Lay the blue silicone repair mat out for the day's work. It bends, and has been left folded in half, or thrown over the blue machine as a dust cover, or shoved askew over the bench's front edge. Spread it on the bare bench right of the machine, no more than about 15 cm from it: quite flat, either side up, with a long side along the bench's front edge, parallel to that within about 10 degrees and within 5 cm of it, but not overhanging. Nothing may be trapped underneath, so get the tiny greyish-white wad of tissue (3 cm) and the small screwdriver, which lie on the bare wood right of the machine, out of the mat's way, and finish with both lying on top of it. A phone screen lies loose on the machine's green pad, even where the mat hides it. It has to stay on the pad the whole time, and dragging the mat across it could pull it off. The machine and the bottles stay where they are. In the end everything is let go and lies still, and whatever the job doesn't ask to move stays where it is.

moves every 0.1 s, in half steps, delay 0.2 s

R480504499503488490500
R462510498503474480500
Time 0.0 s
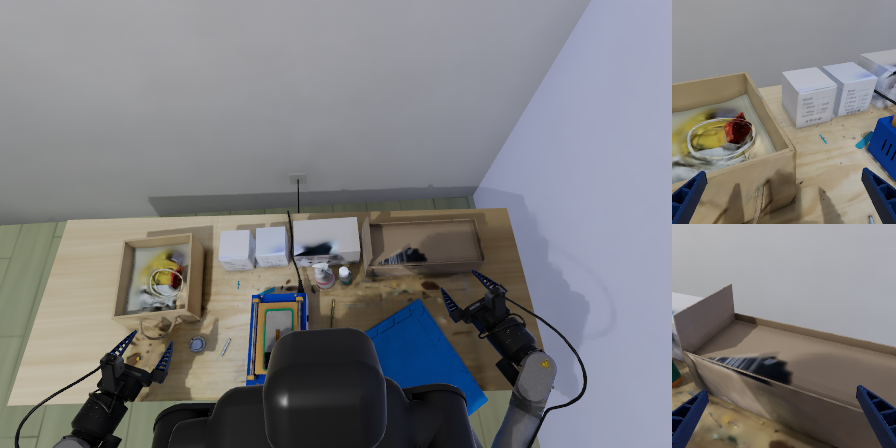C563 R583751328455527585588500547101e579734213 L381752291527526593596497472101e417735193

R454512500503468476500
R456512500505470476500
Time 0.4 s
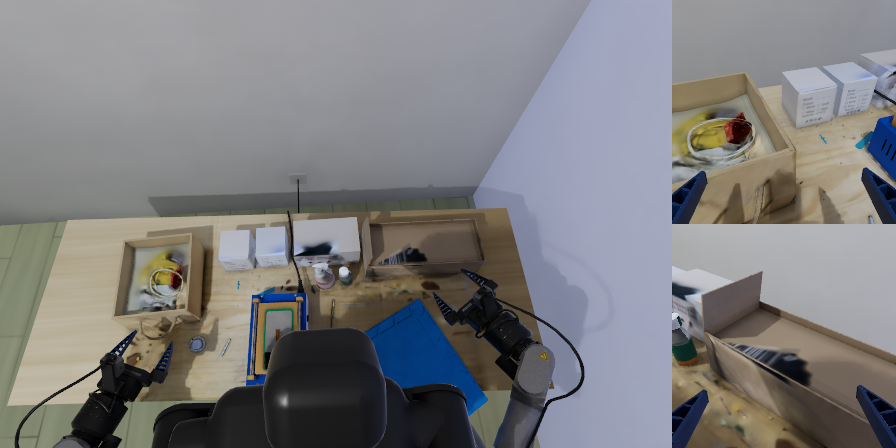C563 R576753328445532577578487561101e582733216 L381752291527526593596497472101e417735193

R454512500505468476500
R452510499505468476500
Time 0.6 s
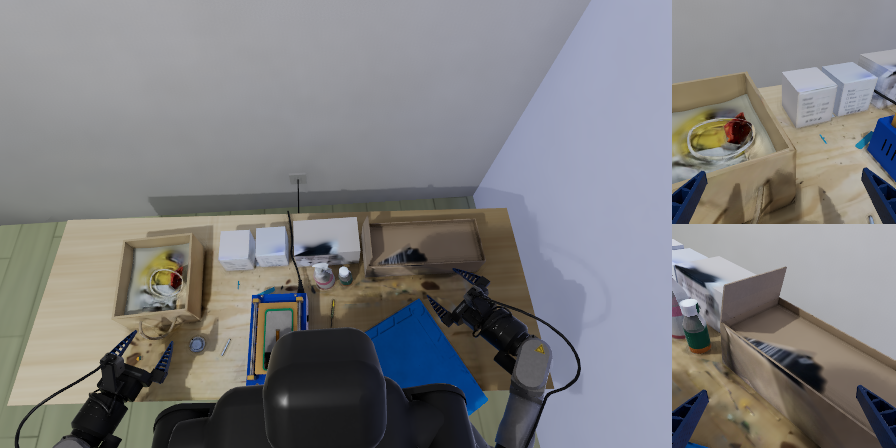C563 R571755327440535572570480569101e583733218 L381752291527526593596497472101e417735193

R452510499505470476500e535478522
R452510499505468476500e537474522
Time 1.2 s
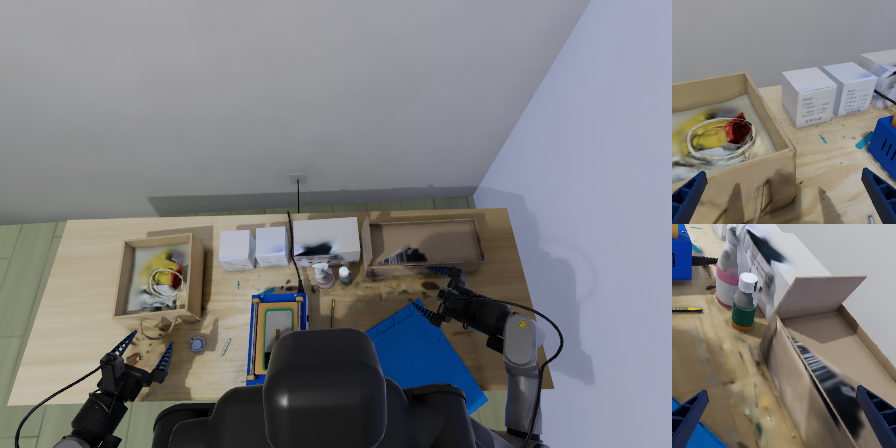C563 R557759327430549552537462585101e592728226 L381752291527526593596497472101e417735193

R452512497505468476500e532470538
R452510497505468476500e536464542
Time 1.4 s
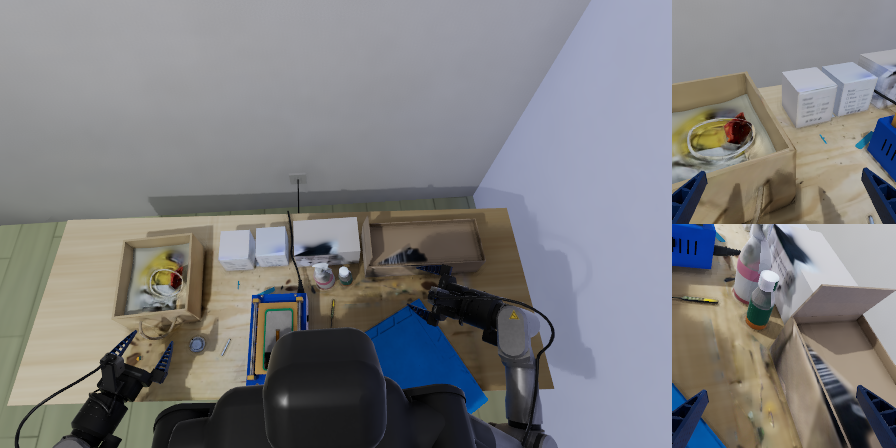C563 R553760326429554545524458588101e594727230 L381752291527526593596497472101e417735193

R454514496505468474500
R454514498505468474500
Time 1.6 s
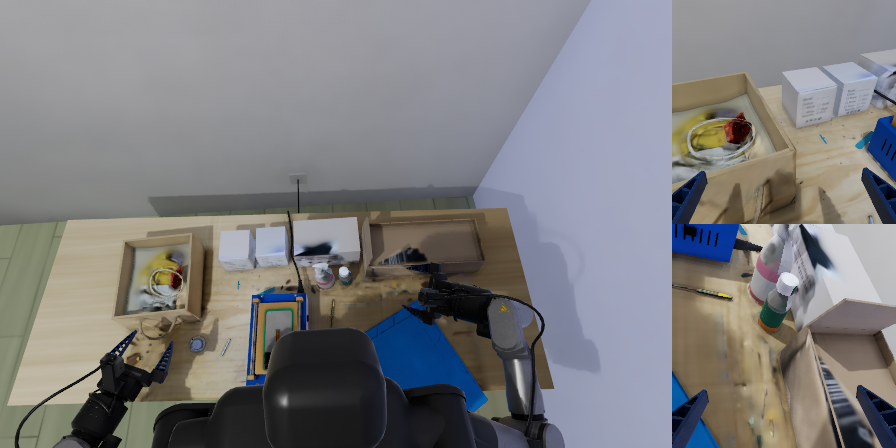C563 R548761326429559538510455589101e596724234 L381752291527526593596497472101e417735193

R452514499505468476460
R454514500505468476460
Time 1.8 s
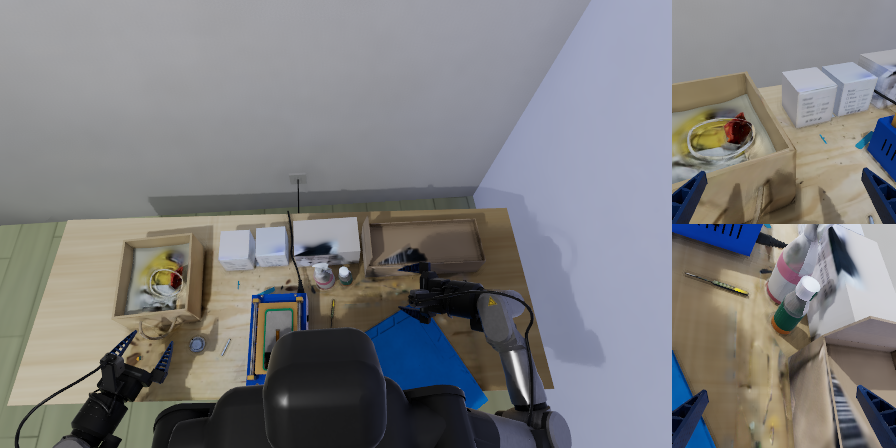C563 R543763326431565532496453588101e599722238 L381752291527526593596497472101e417735193

R454514500505468476460e513470563
R452514499505468476460e510466567
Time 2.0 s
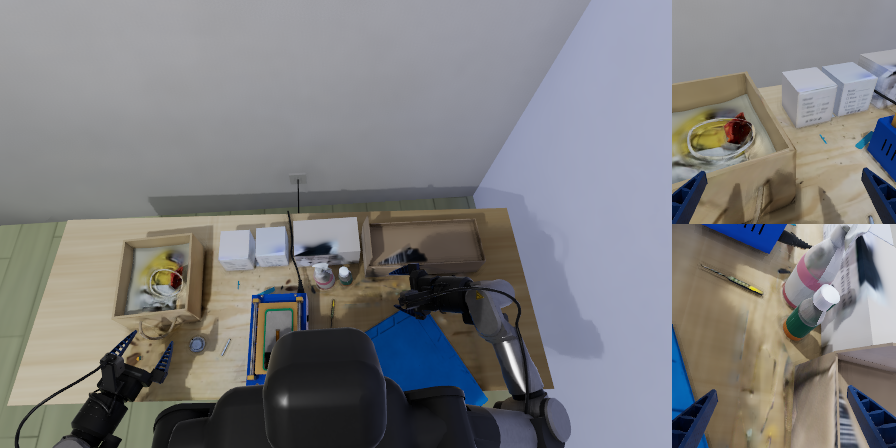C563 R539765326434571525483453587079e599721244 L381752291527526593596497472101e417735193

R456518498505468476471
R454518498505466476487
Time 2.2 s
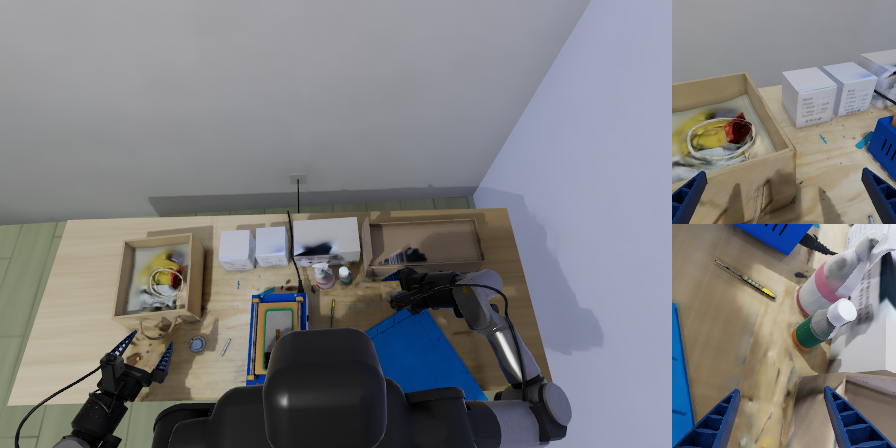C563 R534767326438576519469454583049e600718250 L381752291527526593596497472101e417735193

R454518500505466476500
R450518501505468478500e482478573
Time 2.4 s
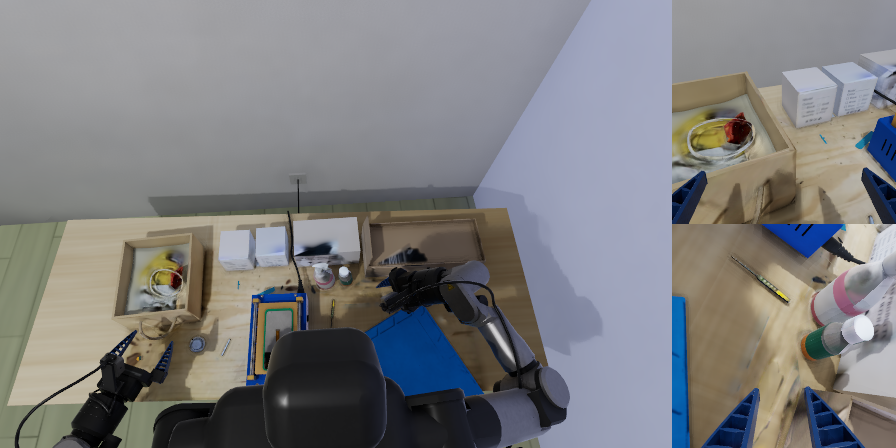C563 R530769325443581514456456578030e599717256 L381752291527526593596497472101e417735193

R452518501505468478500e480472575
R460520502507468474500
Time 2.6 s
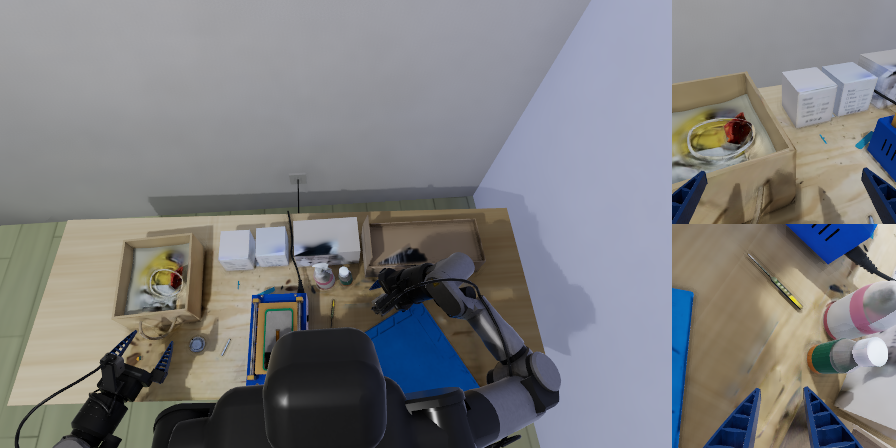C563 R525771325448585508444459572029e597716263 L381752291527526593596497472101e417735193

R456520502507468474500
R450520499505470478500
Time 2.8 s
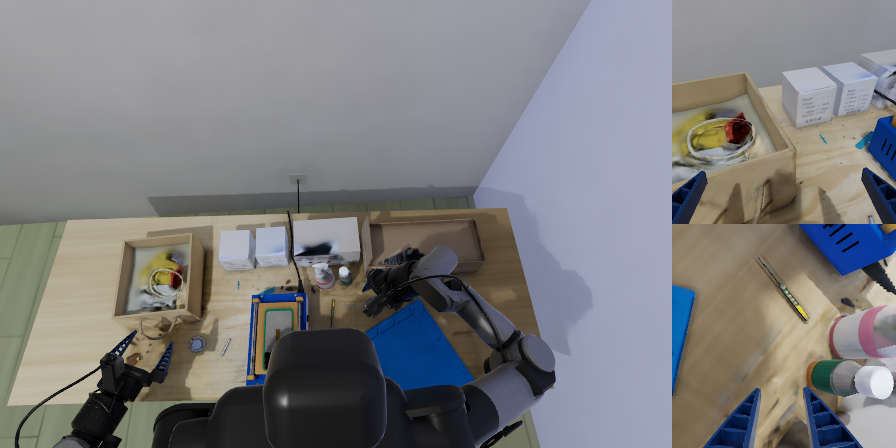C563 R521773325455589505433463564029e595714270 L381752291527526593596497472101e417735193

R450518501505470478500e452478572
R452520501505468476500e448468573
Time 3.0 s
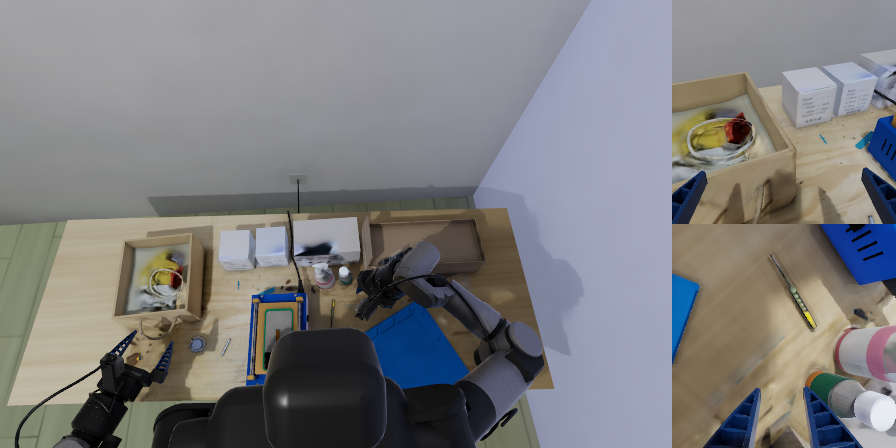C563 R517776324463593502423468555029e590714277 L381752291527526593596497472101e417735193

R456518504505468474500
R456518502505468476500
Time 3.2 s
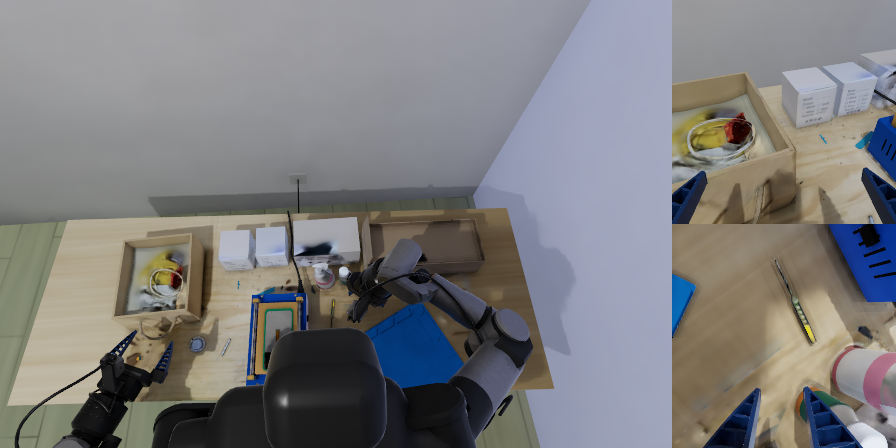C563 R512778324470595500415474546029e585713283 L381752291527526593596497472101e417735193

R470510500505480488500
R474510501503484488500e466472536
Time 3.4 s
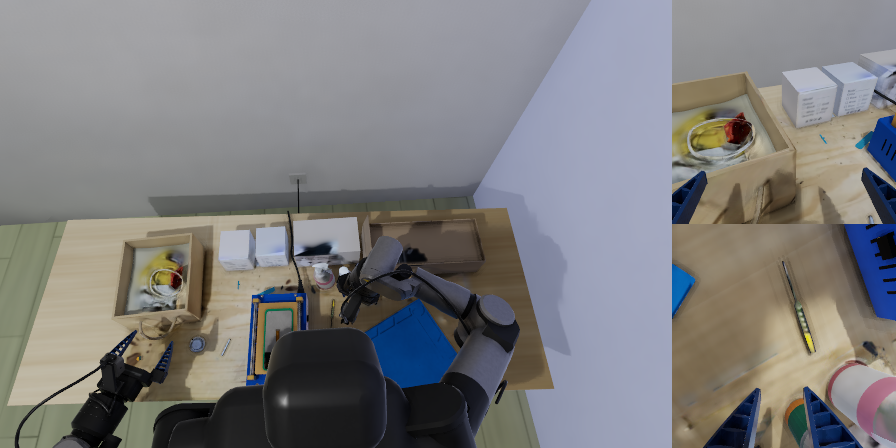C563 R508780324479598499409481536029e579711289 L381752291527526593596497472101e417735193

R476514501503482484500e458464542
R474510503505480484500
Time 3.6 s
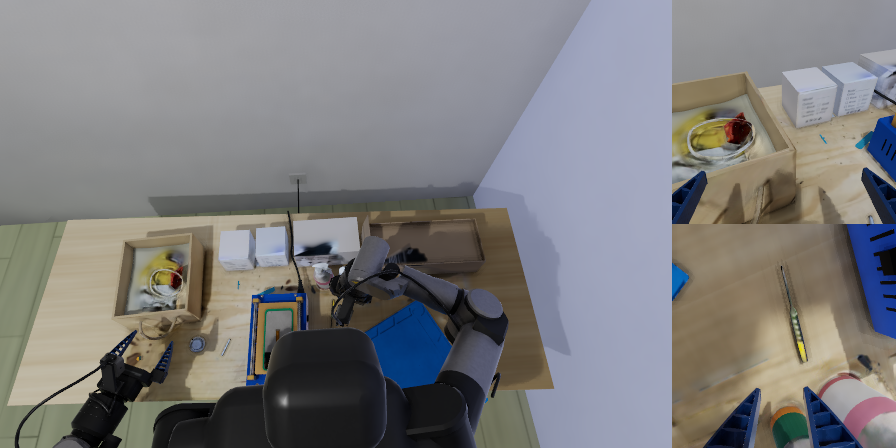C563 R505781324483599498406484530029e574710293 L381752291527526593596497472101e417735193

R484506501502488492500
R486506501502490494500
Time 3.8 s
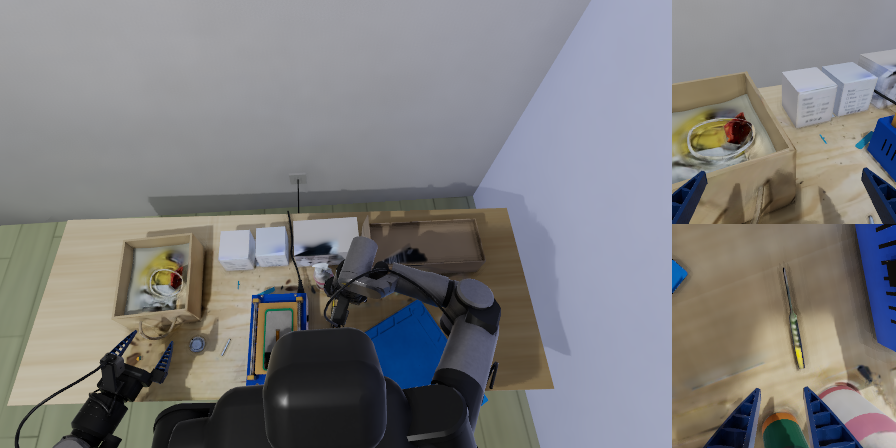C563 R503783324489599498403490523029e570707297 L381752291527526593596497472101e417735193

R488506501502490492500e473468523
R484506499502490492500e471460526
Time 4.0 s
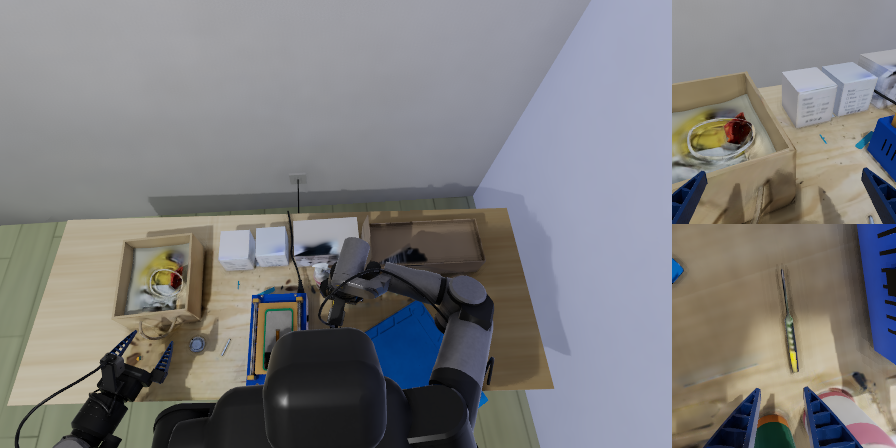C563 R501783324491600499402492519029e567707298 L381752291527526593596497472101e417735193

R494502508502492492500
R492504504500492494500
